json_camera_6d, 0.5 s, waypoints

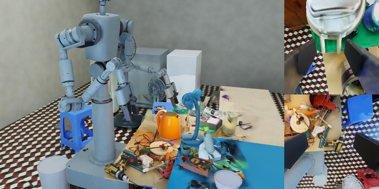R -59 115 1504, 24 93 27, -36 34 -87, 88. L 288 81 2302, 35 90 27, -44 40 -80, 53. Camera 1017, 0 -94 -34
{"right": {"position": [-0.059, 0.115, 1.504], "rotation": [0.899, -0.115, -0.422, -0.363, 0.343, -0.866], "gripper": 0.088}, "left": {"position": [0.288, 0.081, 2.302], "rotation": [0.831, -0.163, -0.531, -0.435, 0.405, -0.804], "gripper": 0.053}}

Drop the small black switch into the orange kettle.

{"right": {"position": [-0.059, 0.116, 1.501], "rotation": [0.899, -0.115, -0.423, -0.363, 0.343, -0.866], "gripper": 0.088}, "left": {"position": [0.275, 0.054, 2.278], "rotation": [0.817, -0.124, -0.564, -0.477, 0.405, -0.780], "gripper": 0.052}}
